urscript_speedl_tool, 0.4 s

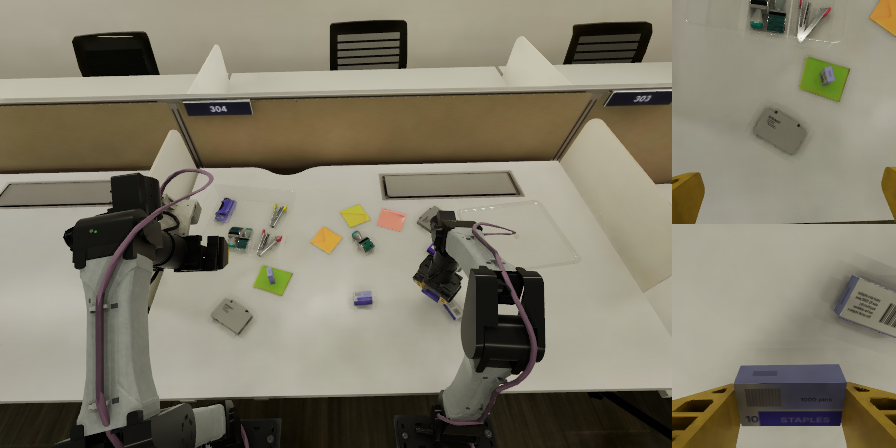R 241 788 400, 1 100 -2, 73 -2 -68, 50. L -286 544 354, 2 89 45, 100 -3 2, 91. Camera 858, -1 78 62, 100 2 0

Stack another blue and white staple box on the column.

speedl(in_tool([-0.060, -0.081, 0.000, 0.00, 0.01, -0.46]), a=5) # right
rq_move(237) # right
speedl(in_tool([0.000, 0.000, 0.000, 0.00, 0.00, 0.00]), a=5) # left
rq_move(9) # left
